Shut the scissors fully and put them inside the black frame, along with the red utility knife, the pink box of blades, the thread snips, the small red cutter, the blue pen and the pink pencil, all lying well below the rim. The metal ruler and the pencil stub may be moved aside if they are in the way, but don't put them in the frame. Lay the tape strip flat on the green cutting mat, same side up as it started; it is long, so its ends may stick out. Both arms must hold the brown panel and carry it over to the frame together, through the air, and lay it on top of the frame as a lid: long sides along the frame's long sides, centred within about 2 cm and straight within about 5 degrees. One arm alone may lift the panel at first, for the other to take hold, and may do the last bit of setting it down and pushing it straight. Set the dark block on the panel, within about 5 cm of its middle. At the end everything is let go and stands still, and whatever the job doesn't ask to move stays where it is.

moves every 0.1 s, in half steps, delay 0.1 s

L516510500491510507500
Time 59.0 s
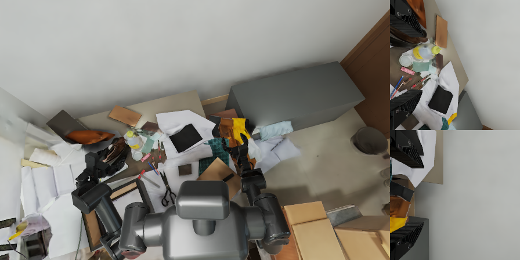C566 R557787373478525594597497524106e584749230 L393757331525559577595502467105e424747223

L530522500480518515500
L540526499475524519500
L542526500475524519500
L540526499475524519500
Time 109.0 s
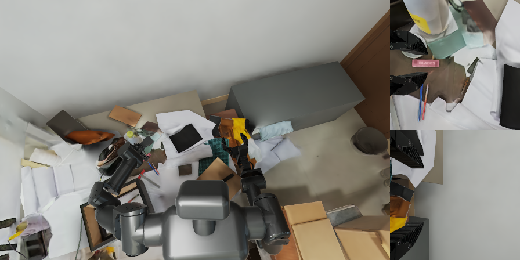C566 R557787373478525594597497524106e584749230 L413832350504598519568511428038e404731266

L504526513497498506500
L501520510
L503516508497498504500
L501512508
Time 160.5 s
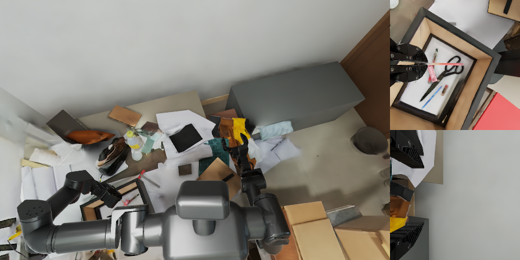C566 R557787373478525594597497524106e584749230 L388803273521597485442500419003e377672239

L473500448500490500498
L461500432500488502498
L474500454500492500498e503476506
L472506454498490502498e503482508
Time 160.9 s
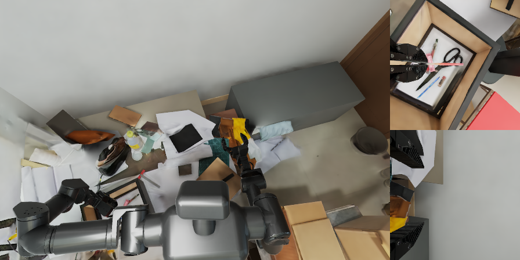C566 R557787373478525594597497524106e584749230 L383803263522597487448500415003e378668238

L469512449500486502498
L459514434499484504498
L474508456499492504498
L477522463499490506498
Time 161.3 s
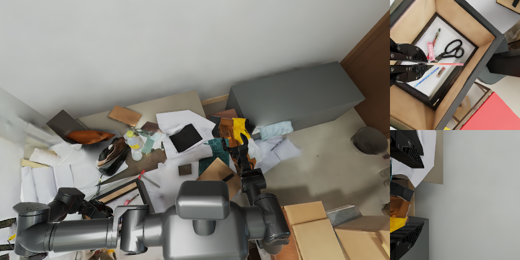C566 R557787373478525594597497524106e584749230 L378805253522597488455499411003e378667239

L477538465503482506498
L473548446501478508498
L482528465499488504498
L489538476501488506498
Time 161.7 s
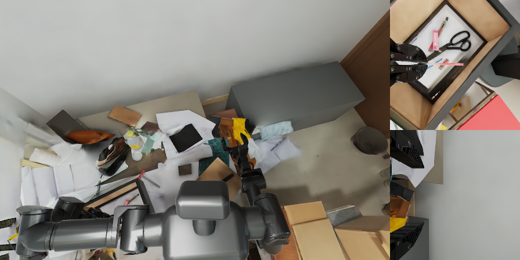C566 R557787373478525594597497524106e584749230 L373813245519598492465499406003e377671238

L486556486503484510498
L490570472501480510498
L492542485501488506498
L493544489503488506498
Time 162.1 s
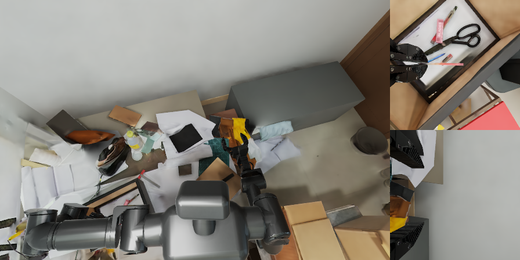C566 R557787373478525594597497524106e584749230 L372823242513599495475498403003e377678237

L491560495505484511498
L498568486503484510498
L497546492501490506498
L495536495501490506498
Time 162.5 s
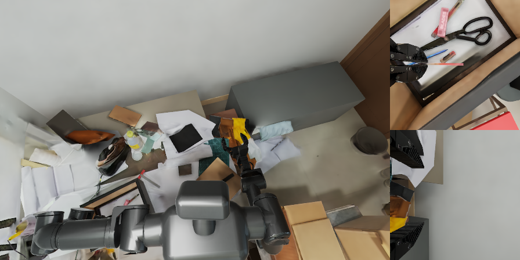C566 R557787373478525594597497524106e584749230 L370834240507600498485499401003e377687236

L492536497501490506498
L499536496501492506498
L494528497501492506498
L496522499501494504498
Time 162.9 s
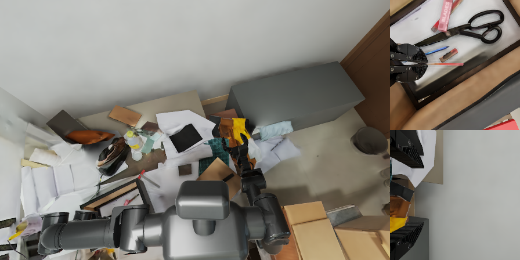C566 R557787373478525594597497524106e584749230 L369841239503600499491499400003e378692235

L496518499502496502498
L498514500502496502498
L498512500
L498510500502496502498
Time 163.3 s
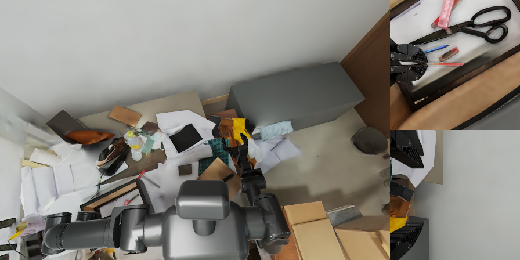C566 R557787373478525594597497524106e584749230 L369844239501600499493499400003e379695235

L496510501
L498510500
L498510502502498502498
L500506502502498502515
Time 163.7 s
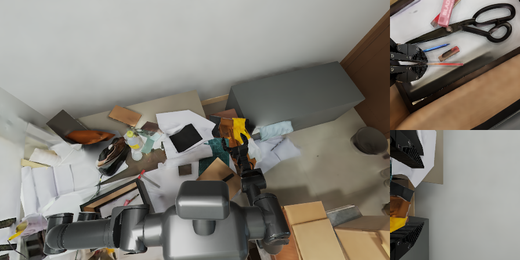C566 R557787373478525594597497524106e584749230 L369846239500600500495500400003e379697235

L500502502500498500515
L502500502500500498512
L499500504500500500505
L497500504
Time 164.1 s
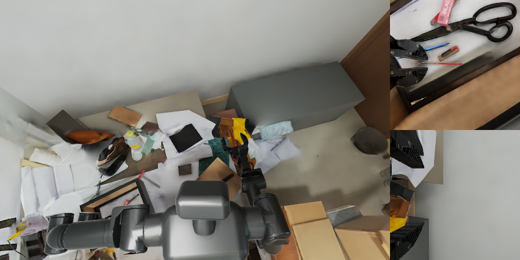C566 R557787373478525594597497524106e584749230 L369846238500600500495500400016e379698235

L499500504
L501500504
hold
hold
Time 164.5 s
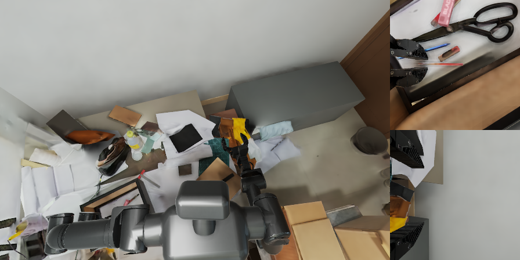C566 R557787373478525594597497524106e584749230 L369846239500600500495500400016e379696235

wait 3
L506454515501490492500
L514410530502480482500
L507386539504478482500
L513388536505478480500
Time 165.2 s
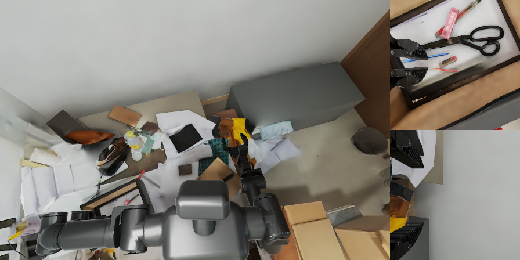C566 R557787373478525594597497524106e584749230 L371832243509600502507501400016e378685236

L518388535503478480500
L512388534502478482500
L522402549504478482500
L528414562502476484500
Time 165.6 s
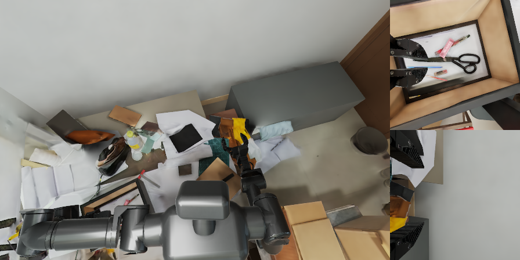C566 R557787373478525594597497524106e584749230 L375810251522597507524501403016e378669238

L533448569503480490505
L529476571503486496505
L533490567501488496500e502490514
L520490549502492498500e502492514
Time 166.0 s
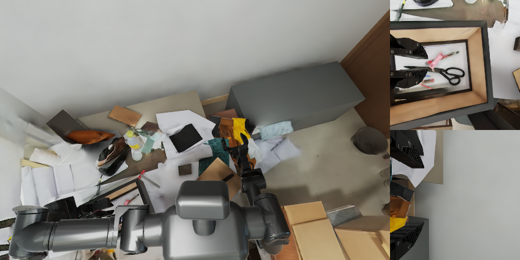C566 R557787373478525594597497524106e584749230 L381803266526596511537501407021e379662239

L520496543502494498500
L523500552500490500500
L533498571502488498500
L526498550502492498500
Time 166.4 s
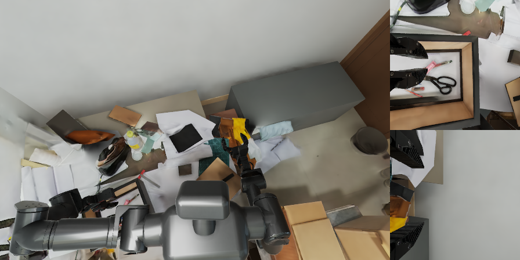C566 R557787373478525594597497524106e584749230 L386803276526596514544501410021e379662240

L524500548502492498506
L527500556500490500506
L536498574502488498505
L525498552502492498500
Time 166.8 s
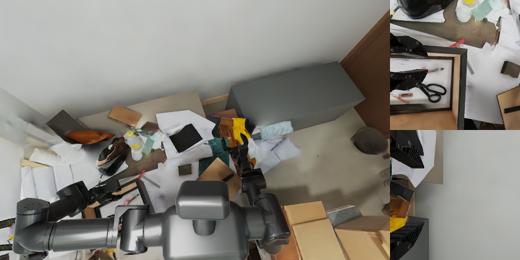C566 R557787373478525594597497524106e584749230 L391803287525596516550501414026e378664241

L524498550502494498500
L524500558500490500500
L534498573502488498500
L524496550502492498500
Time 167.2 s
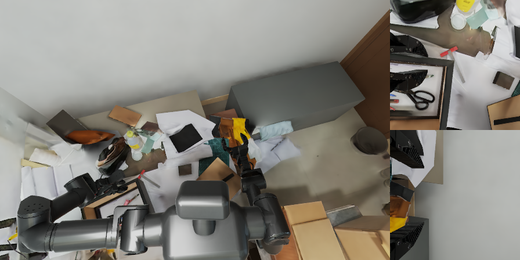C566 R557787373478525594597497524106e584749230 L396803297524595518556501417027e377669241

L524496550502492498506
L524500558500488500506
L536498574502488498505
L523496552502494498500
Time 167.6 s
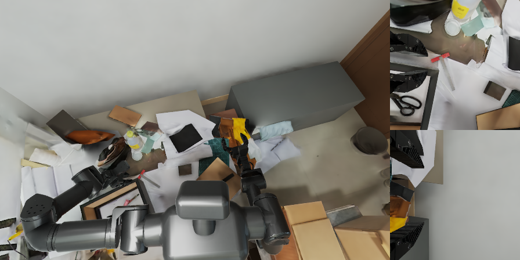C566 R557787373478525594597497524106e584749230 L401803308523595519562501422032e377677242

L523502552502492498500
L522512560500486502500
L533514571500484500500
L520506549502490500500
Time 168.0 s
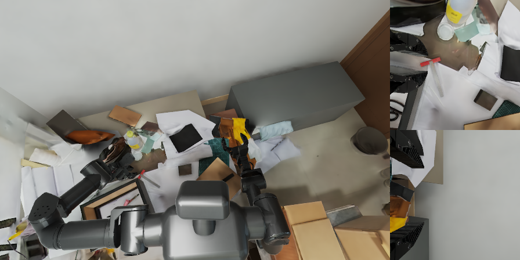C566 R557787373478525594597497524106e584749230 L406805318522595520568500427033e378689244

L508528531497488504500
L501556522493484507500
L513570526491482505500
L504544517495488505500
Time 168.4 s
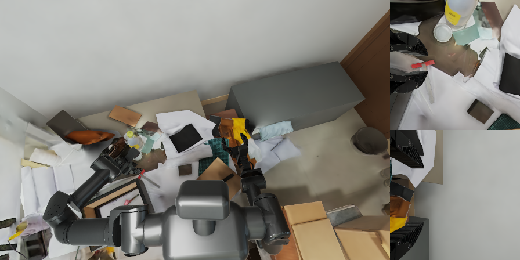C566 R557787373478525594597497524106e584749230 L408814324517597518575500434033e382703247

L501546506493488505500e526556514
L494562501491486509500
L503572496489484507500
L498550500493490505500
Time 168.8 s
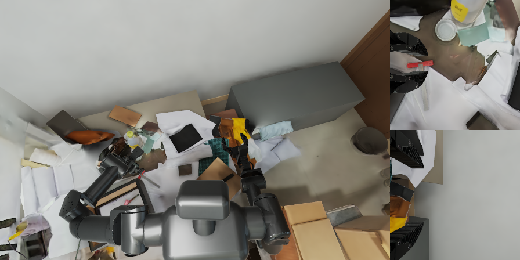C566 R557787373478525594597497524106e584749230 L409825324511598514581499441033e387716251

L496542499493492505500
L494540499493492505500
L498540498495492505500
L494532499495492505500
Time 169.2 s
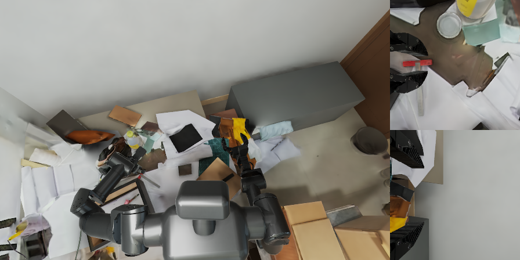C566 R557787373478525594597497524106e584749230 L408833325507599511584500446033e392722255

L496526497495494503500
L496520499
L494516497498498502500
L496514497498498502500
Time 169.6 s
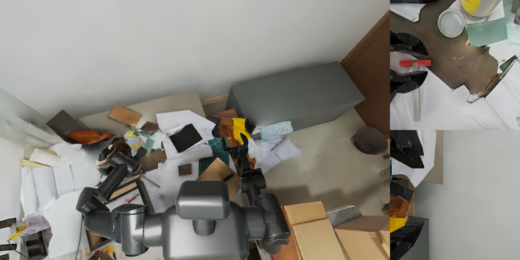C566 R557787373478525594597497524106e584749230 L408837325506599509585500448033e395725257

L498512498498498502500
L499514496498498502500
L496514497497496504500
L496512497
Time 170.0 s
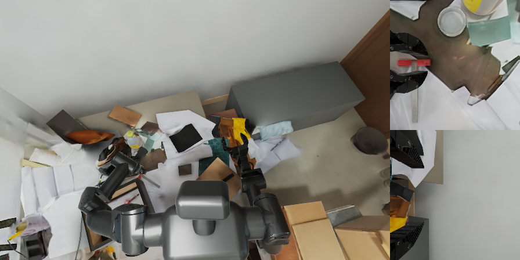C566 R557787373478525594597497524106e584749230 L408839324505600508586500450033e396726258

L496506499
L494504499
L496502499
L498502498
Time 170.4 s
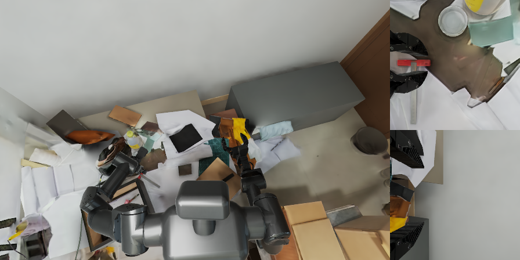C566 R557787373478525594597497524106e584749230 L408840324504600508587500450033e397727258

L498502498
L496502499
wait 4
L500504500
L500508500
L500512500
L500508500
L502508498
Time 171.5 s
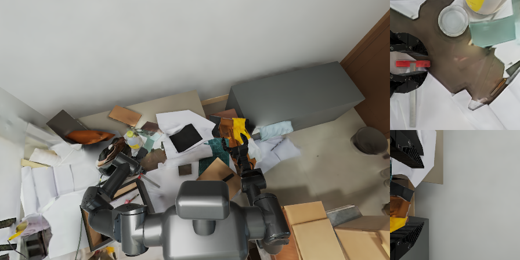C566 R557787373478525594597497524106e584749230 L408842324504600508587501450033e398728259

L502508500
L502510500
L500508500
L500508500
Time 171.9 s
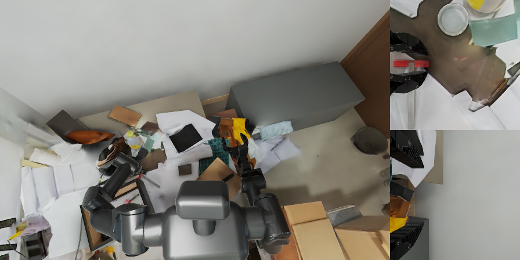C566 R557787373478525594597497524106e584749230 L408843325504600508587501450033e399729259

L500508500
L502510500
L502508498
L502508498
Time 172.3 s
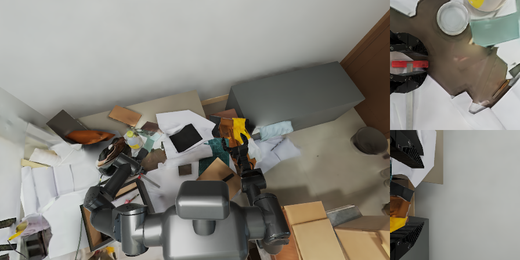C566 R557787373478525594597497524106e584749230 L408845325504600508587501450033e399729259

L500508498
L502506498
L502506500
L502508500
